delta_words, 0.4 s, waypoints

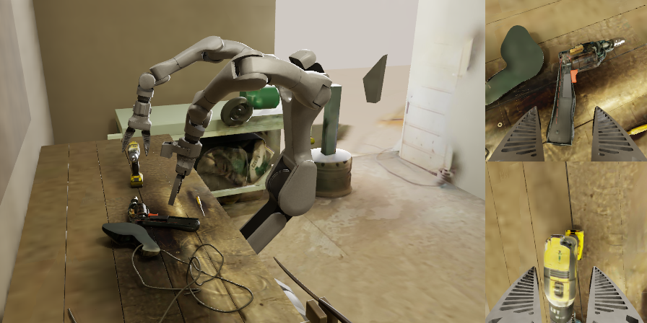R -502 654 1928, -22 97 -9, 95 24 21, 99. L -262 699 1530, -31 95 2, 5 0 100, 99. Base. Camera 829, 0 34 94, 100 0 0

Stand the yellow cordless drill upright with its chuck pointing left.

R right 11 up 29 tipaway 0 open 1 L tipaway 0 open 2 B500500501
